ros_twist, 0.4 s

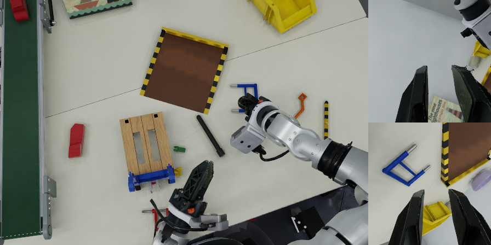R 359 -209 100, 65 7 -75, 55 64 54, 25. L 233 -62 197, 64 -68 35, 4 -43 -90, 24. Camera 78 37 947, 32 -11 -94, -33 -94 0

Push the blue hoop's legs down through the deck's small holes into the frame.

right_twist: {linear: {x: 0.010, y: -0.031, z: -0.030}, angular: {x: -0.39, y: 0.06, z: 0.23}}
right_gripper: {position: 0.026}
left_twist: {linear: {x: 0.058, y: -0.095, z: -0.081}, angular: {x: 0.10, y: 0.15, z: 0.11}}
left_gripper: {position: 0.025}
